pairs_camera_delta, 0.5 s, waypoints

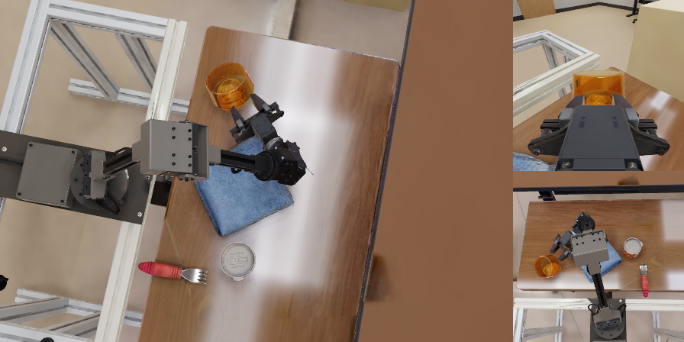R -20 -116 1125, -51 -73 45, 84 -53 8, 33. Camera 1170, 0 -15 -99

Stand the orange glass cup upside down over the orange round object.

position x=-2 y=+2 z=+32 rotation rx=+0.0 ry=+0.1 rz=+0.1 grip=-33
